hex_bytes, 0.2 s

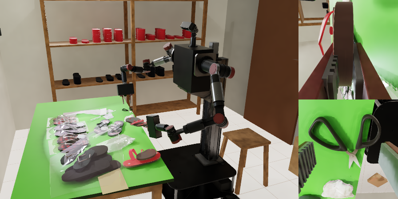R -194 805 2136, 12 93 -34, 96 -1 30, 53. L -28 762 1593, -50 31 81, 16 95 -26, 9. Camera 868, 0 34 94, 100 0 0

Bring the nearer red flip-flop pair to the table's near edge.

8008008007FF7FD8124177FA82A85480F85B80EFFF
